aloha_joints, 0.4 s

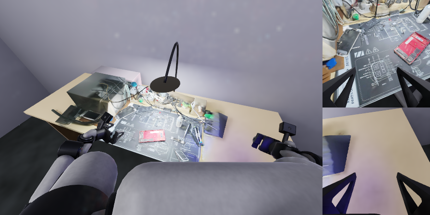R joints 47 21 56 -149 62 65 19, 313 -433 132, 61 -34 -71, -49 -87 -1, 89. L joints 41 48 34 -130 24 26 -45, 423 308 80, 64 -47 -61, -59 -81 0, 89. Torso joints 654. Base. Camera 63 61 632, 69 0 -72, 0 -100 1
[0.723, 0.841, 0.595, -2.270, 0.415, 0.454, -0.780, 0.99, 0.814, 0.373, 0.985, -2.604, 1.077, 1.133, 0.335, 0.99, 0.654, 0.000, 0.000, 0.000]

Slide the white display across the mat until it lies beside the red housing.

[0.723, 0.841, 0.596, -2.270, 0.415, 0.454, -0.780, 1.00, 0.814, 0.373, 0.985, -2.604, 1.077, 1.134, 0.334, 0.99, 0.654, 0.016, -0.012, 0.006]
